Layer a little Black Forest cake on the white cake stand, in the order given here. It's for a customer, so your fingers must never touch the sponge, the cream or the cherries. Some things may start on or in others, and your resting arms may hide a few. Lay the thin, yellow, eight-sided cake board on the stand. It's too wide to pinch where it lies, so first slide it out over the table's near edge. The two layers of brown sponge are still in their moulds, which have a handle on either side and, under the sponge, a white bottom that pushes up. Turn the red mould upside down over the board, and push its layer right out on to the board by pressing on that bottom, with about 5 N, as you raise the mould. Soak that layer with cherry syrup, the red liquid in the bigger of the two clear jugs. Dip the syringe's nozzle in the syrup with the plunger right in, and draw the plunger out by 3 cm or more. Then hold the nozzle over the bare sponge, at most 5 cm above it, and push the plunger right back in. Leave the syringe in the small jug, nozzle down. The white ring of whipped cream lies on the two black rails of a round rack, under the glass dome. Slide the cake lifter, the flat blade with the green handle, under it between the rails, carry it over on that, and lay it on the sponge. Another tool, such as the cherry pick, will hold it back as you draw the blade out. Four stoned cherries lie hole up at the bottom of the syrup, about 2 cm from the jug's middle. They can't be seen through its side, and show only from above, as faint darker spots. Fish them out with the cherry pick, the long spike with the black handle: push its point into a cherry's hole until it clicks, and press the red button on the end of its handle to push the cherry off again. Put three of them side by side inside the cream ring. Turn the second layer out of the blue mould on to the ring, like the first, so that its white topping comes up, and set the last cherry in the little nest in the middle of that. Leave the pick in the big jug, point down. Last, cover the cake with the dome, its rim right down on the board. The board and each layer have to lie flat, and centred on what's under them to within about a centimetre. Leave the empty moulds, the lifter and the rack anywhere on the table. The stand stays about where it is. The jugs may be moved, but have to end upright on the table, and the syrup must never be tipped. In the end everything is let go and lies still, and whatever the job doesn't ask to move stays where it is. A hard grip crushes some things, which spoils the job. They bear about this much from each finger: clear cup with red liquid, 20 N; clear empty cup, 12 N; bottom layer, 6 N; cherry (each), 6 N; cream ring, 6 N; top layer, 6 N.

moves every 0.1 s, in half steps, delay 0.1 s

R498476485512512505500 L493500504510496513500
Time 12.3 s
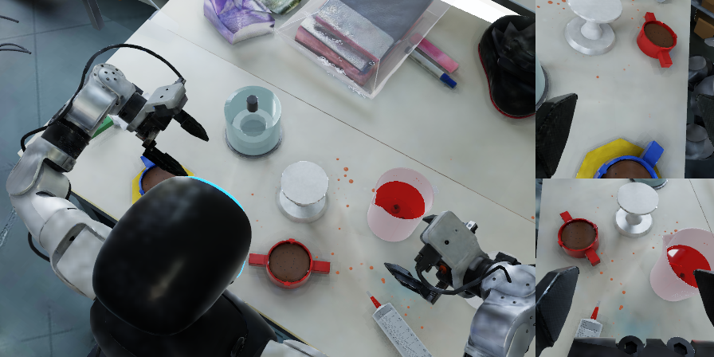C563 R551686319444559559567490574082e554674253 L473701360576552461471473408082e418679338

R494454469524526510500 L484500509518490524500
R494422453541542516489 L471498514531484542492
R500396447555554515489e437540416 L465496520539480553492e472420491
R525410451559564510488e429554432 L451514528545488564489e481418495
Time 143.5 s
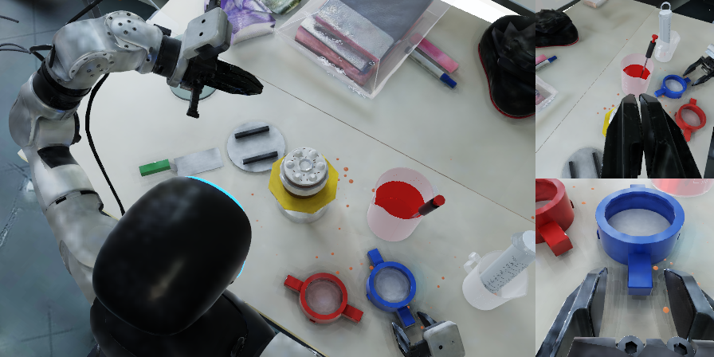C563 R559726301466542584593500538039e537692239 L501651358590543494493501400000e428652347

R520404551510524510500
R517406575513528511500
R515410588514530513505
R515410588512532514505
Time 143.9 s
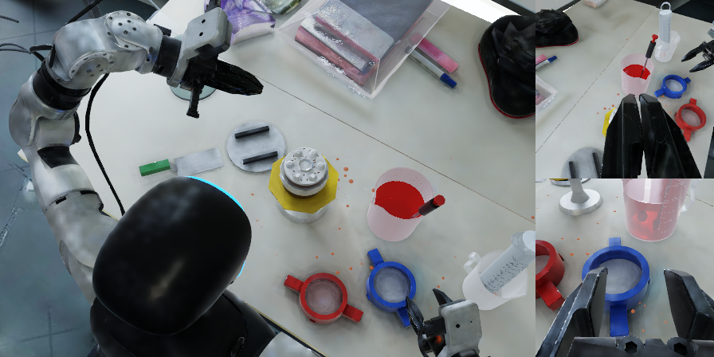C563 R562710309475536590597503525040e539687237 L501651358590543494493501400000e428652347

R514416582511530512500e530488524
R513422575510528513500
R511442556508522509500
R507460540505516509500
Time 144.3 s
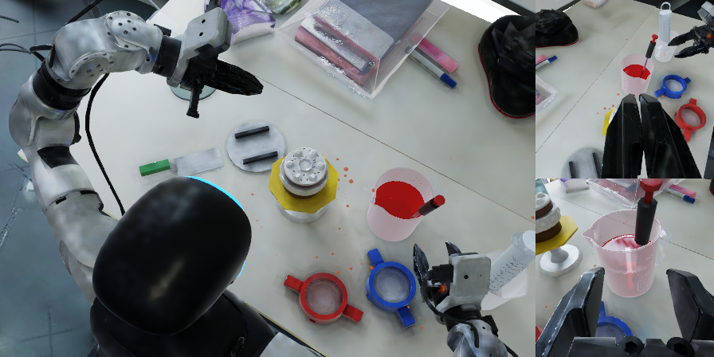C563 R564696324489528595599509509043e544685241 L501651358590543494493501400000e428652347

R506480519502510503500
R505488509
R505494502
R505492502
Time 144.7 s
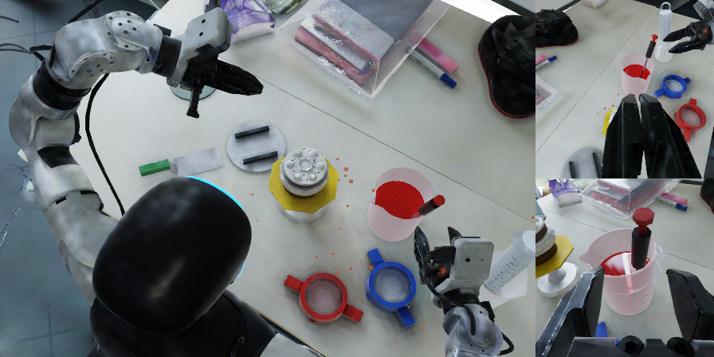C563 R564693327493528596599512504043e545685243 L501651358590543494493501400000e428652347

R505494502
R505494502
R505494502
R505494502
R505496502
hold
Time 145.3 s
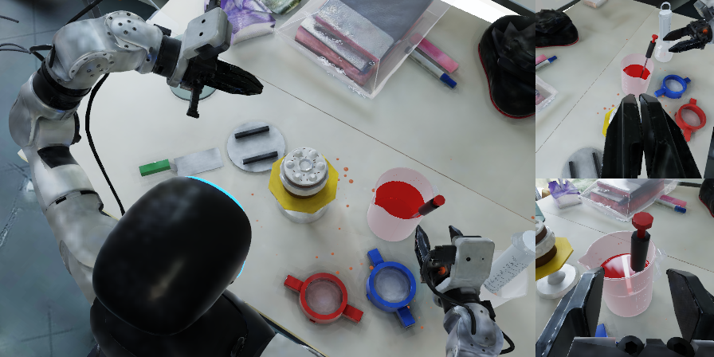C563 R564692327493527596599511504043e545685243 L501651358590543494493501400000e428652347

hold
hold
hold
R500508521500500500496
R499516542
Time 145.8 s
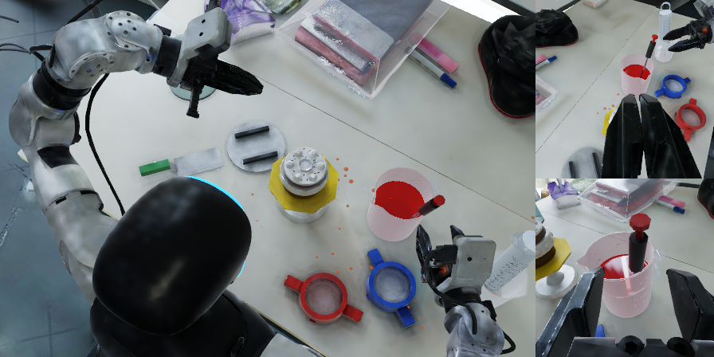C563 R565692328493526596599511504043e546685244 L501651358590543494493501400000e428652347

R496524550
R495530544
R496528537
R495524535
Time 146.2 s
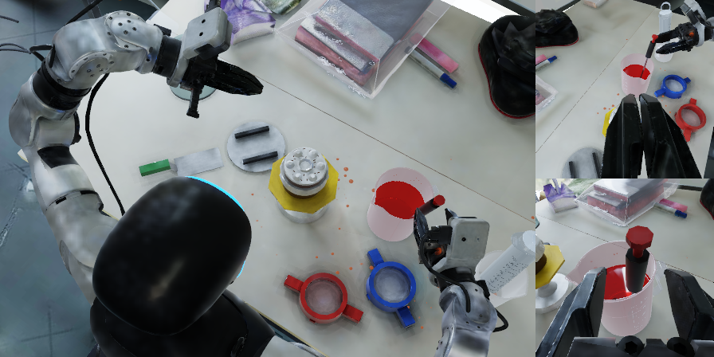C563 R565695336493526596599511504040e548687250 L501651358590543494493501400000e428652347

R497516523
R497510511
R497504502
R497500502
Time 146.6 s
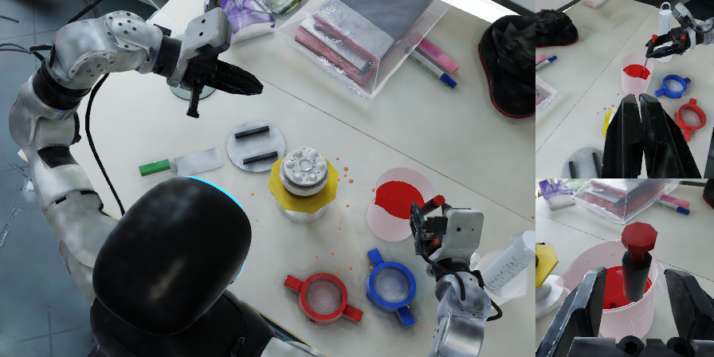C563 R565697339494527596599512503040e548689254 L501651358590543494493501400000e428652347

R497498502501498502460
R497498502501498502460
R497498502501498502474
R498500501500500500484
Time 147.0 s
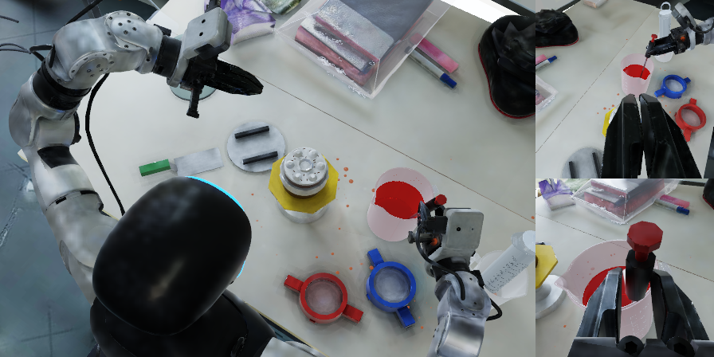C563 R565697339494527596599512503016e548689254 L501651358590543494493501400000e428652347

R498500501500500500484
R498500501500500500484
R493486508495504496490
R488474516490510494490
R478464522486510492490
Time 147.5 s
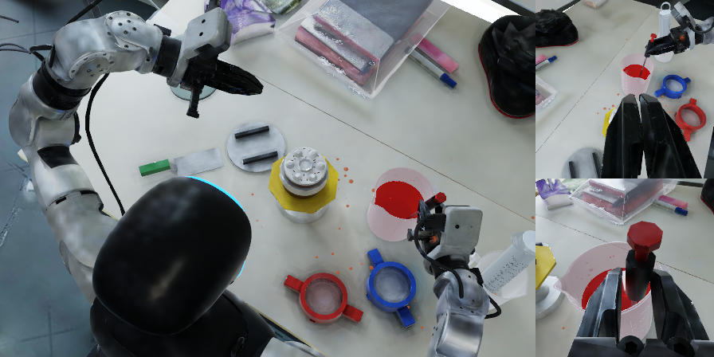C563 R564696340496528596599510502016e549688255 L501651358590543494493501400000e428652347

R475464521484510493490
R469474522484502493490
R463484521485496494490
R460492523486492496490
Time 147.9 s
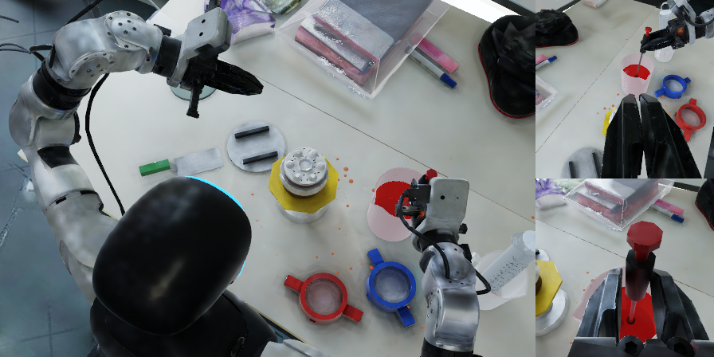C563 R560689345501534594600504498016e552685261 L501651358590543494493501400000e428652347

R460490523488492495490
R463492521488492495490
R465494520491492496490
R478502510492496498490
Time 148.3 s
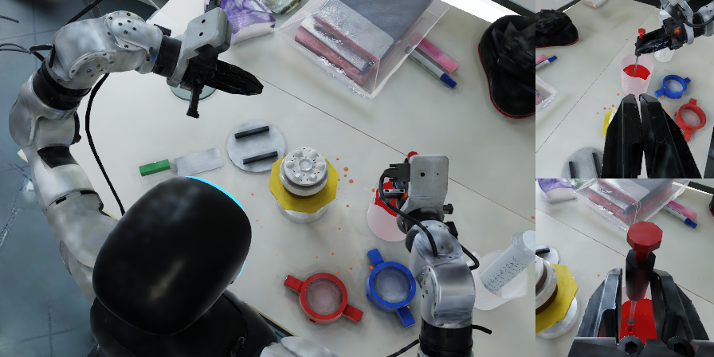C563 R553685350498539592600500503016e555682267 L501651358590543494493501400000e428652347

R490506503
R500506500
hold
hold
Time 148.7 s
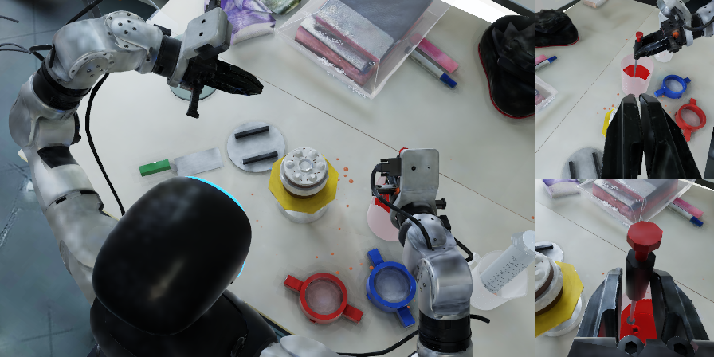C563 R551686351497541591600499504016e555682270 L501651358590543494493501400000e428652347

hold
hold
hold
R506508499
R514514497498498497490
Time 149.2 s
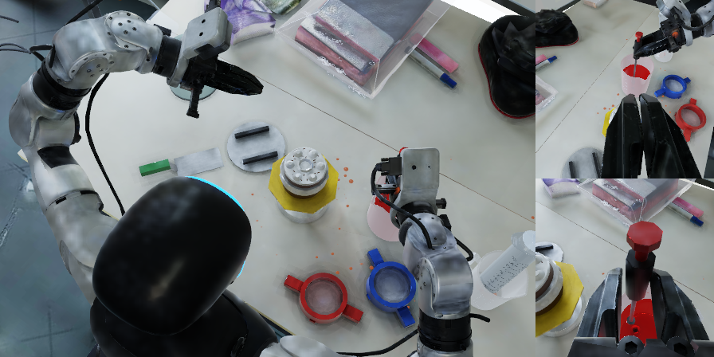C563 R551686351497542591600500504016e555682270 L501651358590543494493501400000e428652347

R513512499
R513506499
R506510499
R504516500
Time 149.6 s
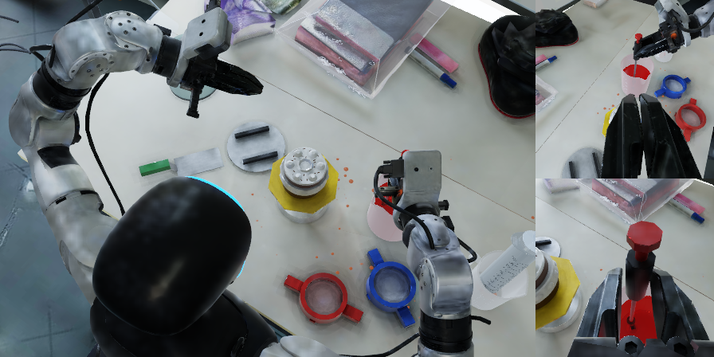C563 R552688351496543590600499505016e555682269 L501651358590543494493501400000e428652347

R504522500
R500522500
R502522499
R500522500
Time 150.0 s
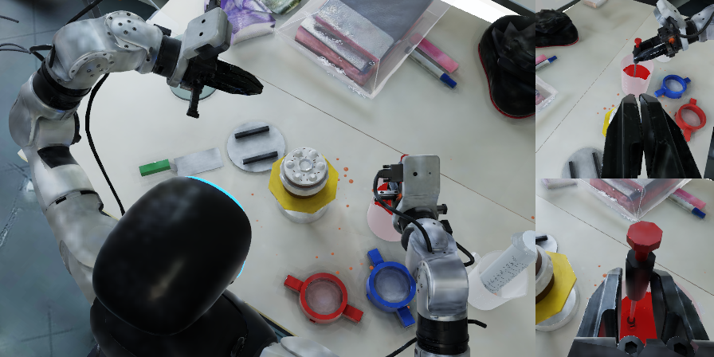C563 R553692350496543590600499504016e554683268 L501651358590543494493501400000e428652347

R501520502
R500518500
R502520499
R502520499
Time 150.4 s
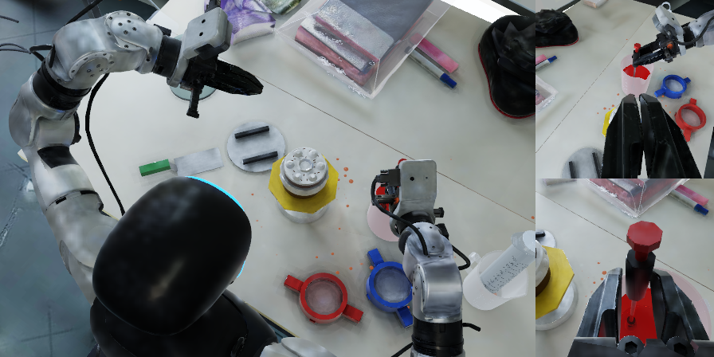C563 R553695351496543590600499505016e553685267 L501651358590543494493501400000e428652347

R502514499
R502508499
R502504499
R502506499
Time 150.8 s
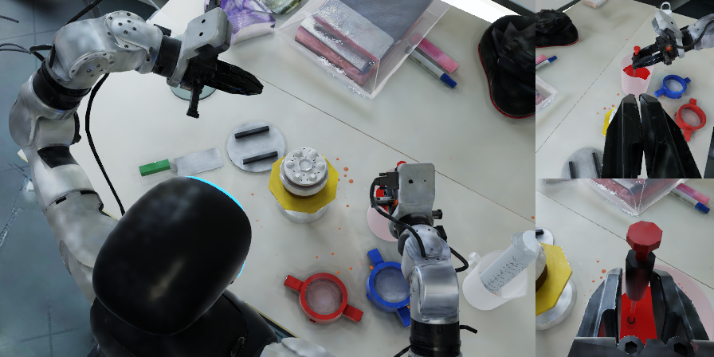C563 R553696351496542591600499505016e553686267 L501651358590543494493501400000e428652347

R501486497
R502468496
R502438496
R502418496
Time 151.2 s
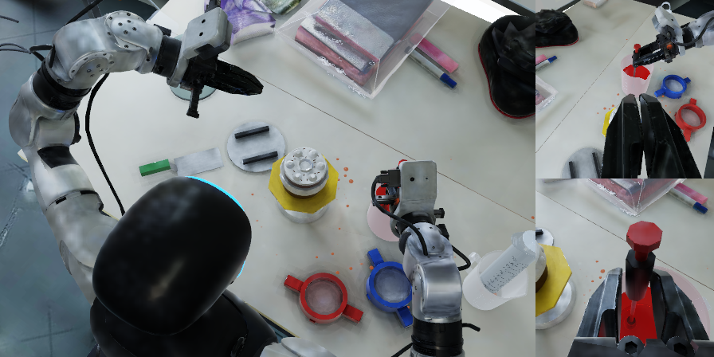C563 R553693351497543590600498504016e554684268 L501651358590543494493501400000e428652347

R503400494
R508392491
R501386490498498504490
R495392491496496505490
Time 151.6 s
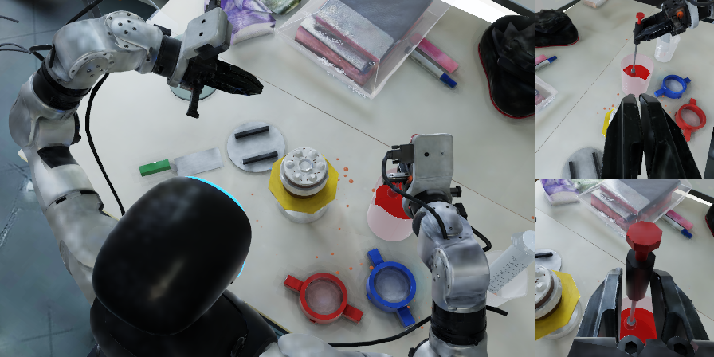C563 R554674351497541591600496505016e557674273 L501651358590543494493501400000e428652347

R451424503496480505490 Le495492496
R415460512495466503490e499446526 Le495492496
R386488521492456502490e496462530
R380486524497454502490
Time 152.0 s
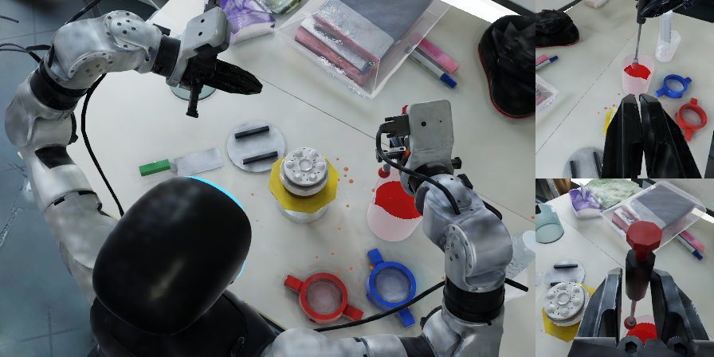C563 R542659352483542589598496521016e557662281 L501651358590543494493501400000e427652346

R377486526498454504490
R385484524497456502490
R408490520497464502490
R432500518497474499490
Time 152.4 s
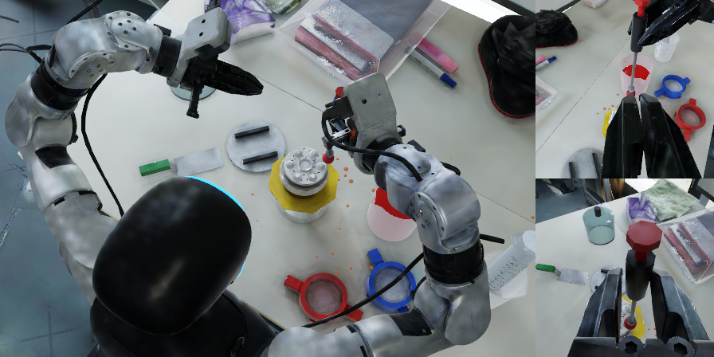C563 R522656356459542581589497546016e555658288 L501651358590543493492501400000e428651346

R470518512497488499490e497498506 L521488500
R486522508e503506494 L542476497
R498528504 L548474496
R495528503 L543482499
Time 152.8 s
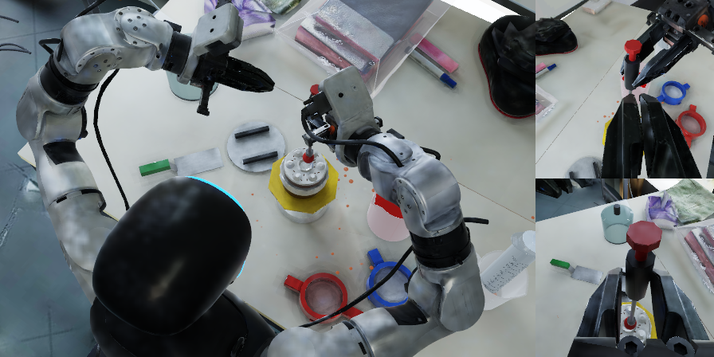C563 R516659358453544576585498553016e554658291 L505647357591542493491502400000e432650348

R499516503 L523492501
R502502503 L510500501
R501496502 L501504502
R502496503
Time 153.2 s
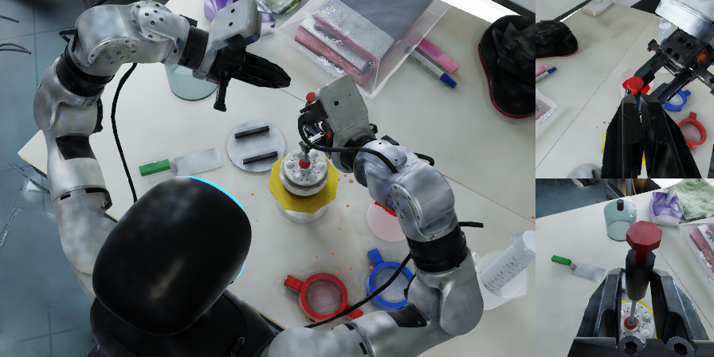C563 R515663358452544576584498554016e555660291 L510645358590543494493501400000e437648349

R502496503
R502496503
R502498503
hold
hold
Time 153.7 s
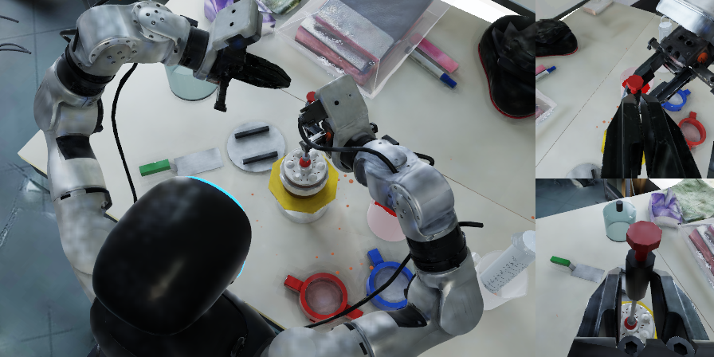C563 R516662358452543576584498554016e555660291 L510646358590543494493501400000e437648349

hold
hold
L520506498
L539512496
L550516495
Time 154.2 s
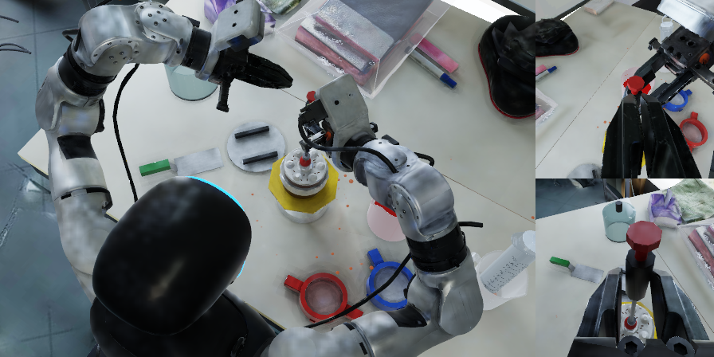C563 R516662358452543577584498554016e554660291 L513647357590544493492501400000e439648350

L547516498
L530520499
L513524502
L503524501
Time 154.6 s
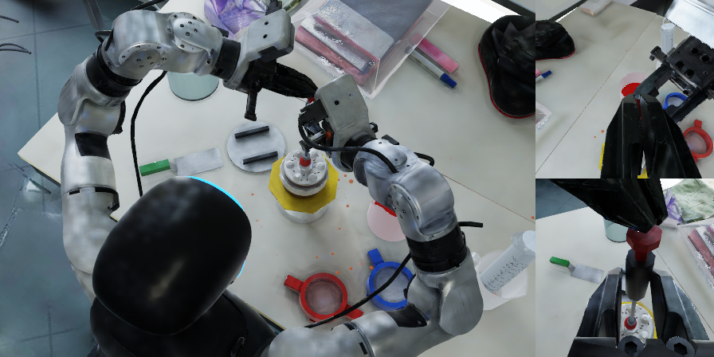C563 R516662358452543577584498554016e554661291 L519651357590544494493501400000e444650352

L501522497
L499512498
L497504499
R500494500 L490482499
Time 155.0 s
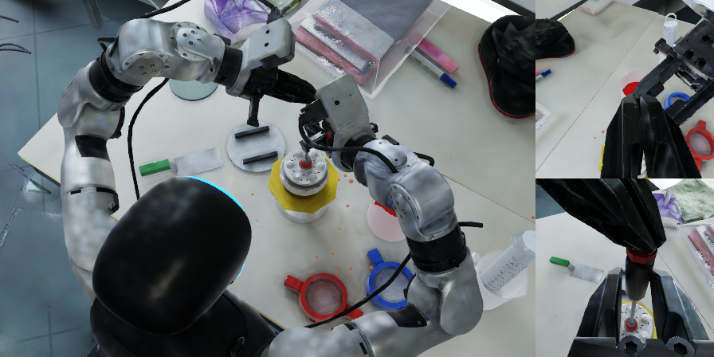C563 R516662358452543577584498554016e554660291 L519653357590543494493501400000e443652352

R500492500 L482460501
R500478500 L453452506
R499468498 L426462515
R512470493500504500490 L421492543502472487514
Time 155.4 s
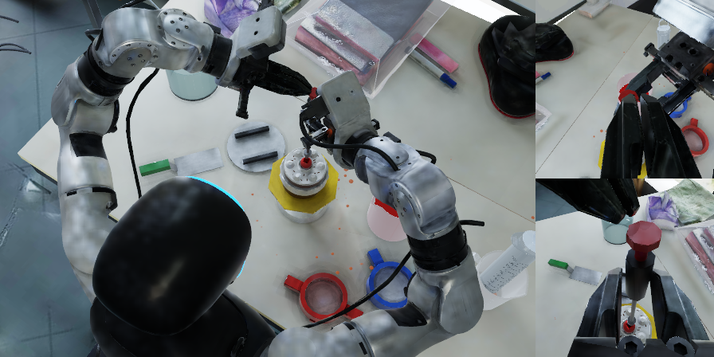C563 R516659359453542578585497553016e555659290 L512646357590543493492501400000e438650350

R525478488498508501490 L433512561506452474507e404544472
R561496482498520501490 L458522563508442461505e404562465
R592508476498530501490 L473506561515440453500
R608520471498534501490 L481508564515438450500
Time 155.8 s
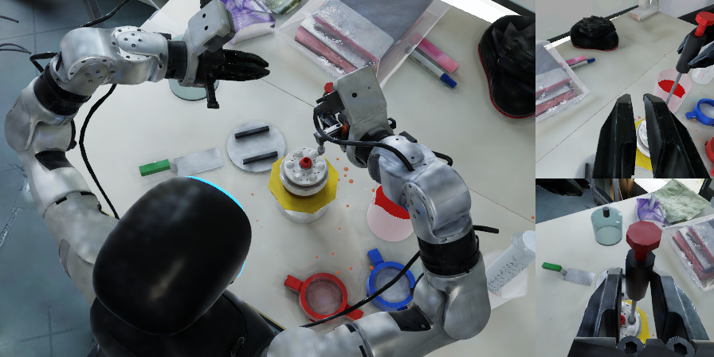C563 R524657357460542581589498545016e555657287 L502654370592533522523501403006e425656345

R609518468500534500490 L473500570519434448500
R610514470503536501490 L461506573523442450509
R615514472503538501490 L448520578525448458509e488596475
R600524473504532500490 L432534575525468472511e484584463
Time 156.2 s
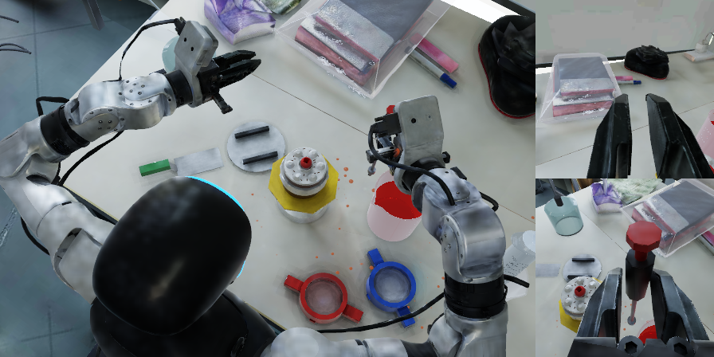C563 R544662351479544587597500523016e558660275 L497662383582510556557494418011e418669340

R586538474505528502490 L426544565525486483506
R558554476508520502490 L419558555524506498508
R529560482511512503490 L421562543523522503506
R514562485514506501490 L417570536520532511509
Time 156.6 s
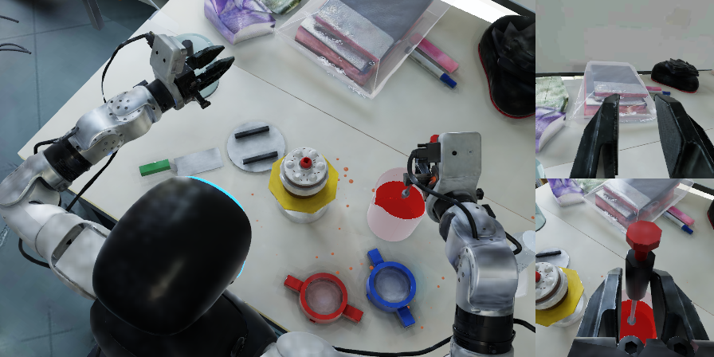C563 R558673346493544590600503507016e558666265 L485674394579497562561495421022e415682334

R511558487516506500490 L415578532516536516506
R511560487516504500490 L413588538507522521510
R513562486514504501490e481542462 L416592543499508523507
R512548489512504498490e484530472 L426582549488474523511
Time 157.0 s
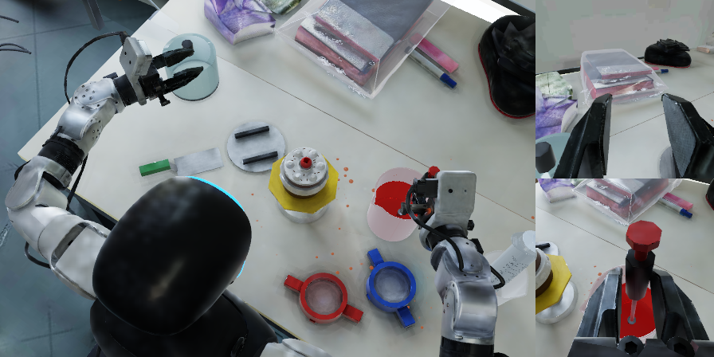C563 R561689343496537593600507502016e555676257 L470690402588500548548505412035e417685333

R508536493510502497490 L437568554479448523508
R505526493507500501490 L457546545474436519509
R506522490505500502490 L469528543477434516505
R507518487505500502490 L480514530483450510505
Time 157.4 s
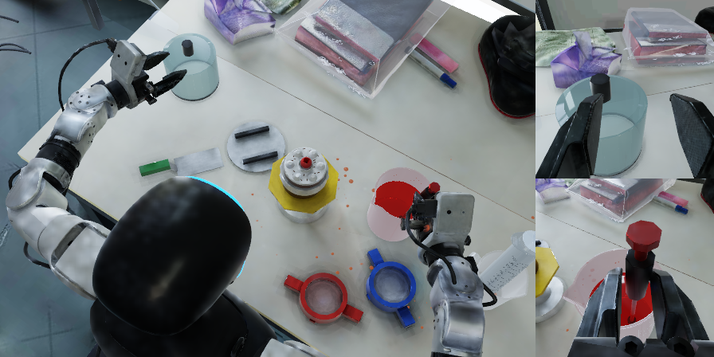C563 R563695342497533594600508500016e553680254 L461700411569517570571502430046e417685333

R507518487506498503490 L485506522488462507500
R504510491 L489498513493480504500
R502504496 L496492505498492501500
L497492499
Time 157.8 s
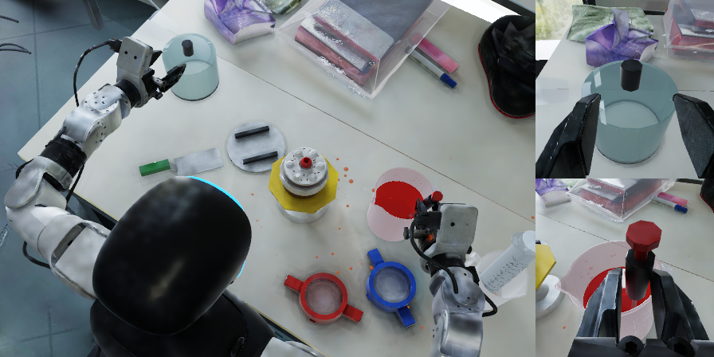C563 R564697340496529596600509501016e551682252 L458703414552526582584500446049e417685333

R496502498 L500490500
R496502498 L500490500
R496502498 L499490498
R496502498 L501490497
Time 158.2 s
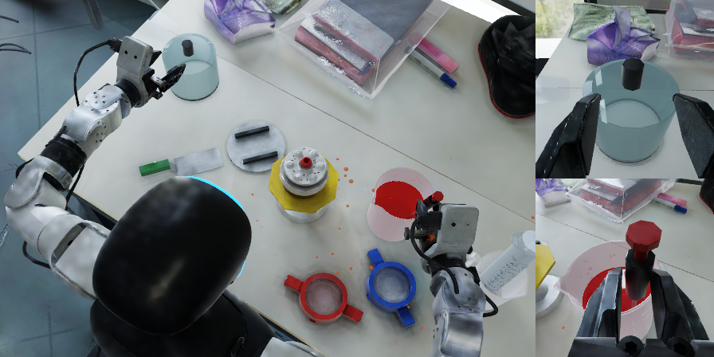C563 R564697340496529596600509501016e551682252 L458703415551526582585500447049e416684333

R496502498 L500492500
L498494501
hold
hold
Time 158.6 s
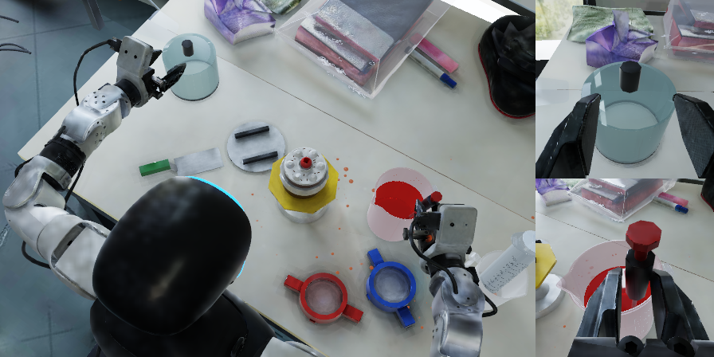C563 R563697340496529595600509502016e551682252 L458702414552525582584500446049e416684333

hold
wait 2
R502502499498500501528 L512508521
R502502499498500501528 L524516542
R502500499500502500522 L529530550498500504496
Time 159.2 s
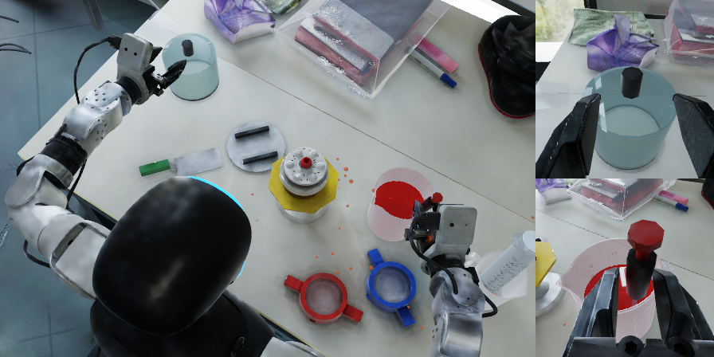C563 R564698340496531595600509501030e551682252 L460701417552523582585499447049e418684335

R501496502502500499505 L526540545497500506500
R501484481 L520538539497500506500
R501472461 L521536534497502506500
R494458428501498497508 L515522522498502505500
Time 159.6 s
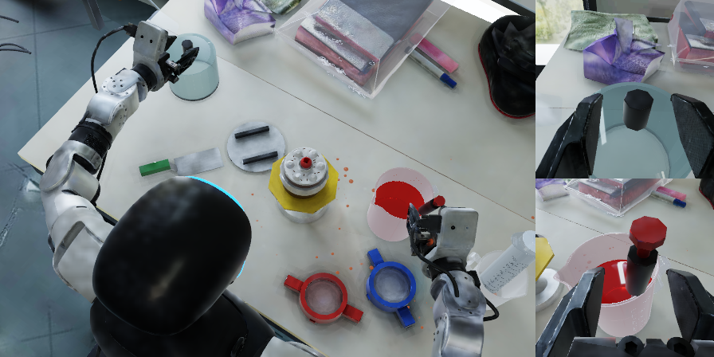C563 R564698337497533595600509500043e550680249 L464704425552523582585498447046e428686341

R486440414504496495508 L508518507498502505500
R475434411503494489518 L508510498498502505460
R471420420508494482514 L514504497500504504460
R474436439506494483513 L512506498499504503469
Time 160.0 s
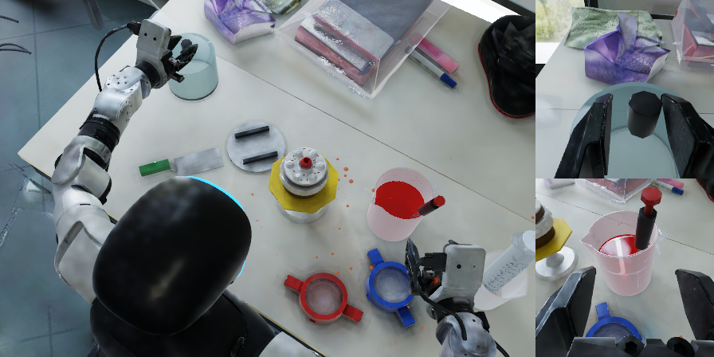C563 R562693321497536593600507501060e545673236 L464706427551524583585499448026e431686343

R482456453502496487507 L510508497499504503479
R493474476502498492500 L510508497499502503479
R499490489 L507506496499502503479
R502500496 L509478495
